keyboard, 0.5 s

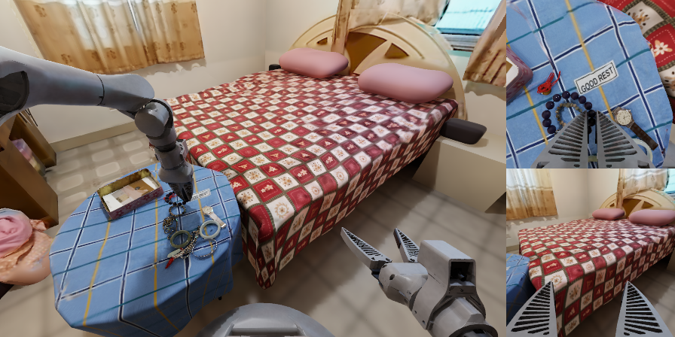R 278 433 291, -1 36 93, 100 4 0, 119. L -252 547 527, 0 99 11, 100 0 -2, 12. Base. Camera 613, -1 62 79, 100 1 0

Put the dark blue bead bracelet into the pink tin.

L> a119 r22 w21 i6 e4 x12
